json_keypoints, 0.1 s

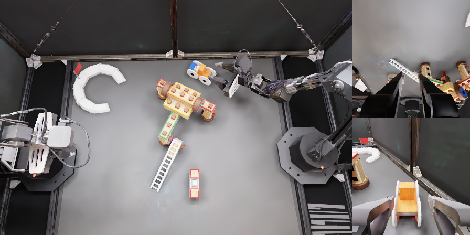R 315 -149 76, 54 80 -26, 83 -56 0, 52. L -1 290 238, 0 -43 -90, 100 -1 0, 21. Camera -146 0 925, 31 0 -95, -3 -100 -1
{"right": {"points": [249.9, -245.1, 106.2, 284.8, -128.8, 75.5, 344.6, -168.9, 75.7]}, "left": {"points": [-0.7, 341.3, 347.0, 19.3, 289.9, 238.5, -21.8, 290.4, 238.4]}}

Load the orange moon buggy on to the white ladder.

{"right": {"points": [255.0, -238.3, 93.9, 289.8, -122.3, 61.1, 349.9, -163.8, 59.8]}, "left": {"points": [-1.1, 337.3, 341.4, 19.0, 288.7, 231.6, -21.6, 289.0, 231.6]}}
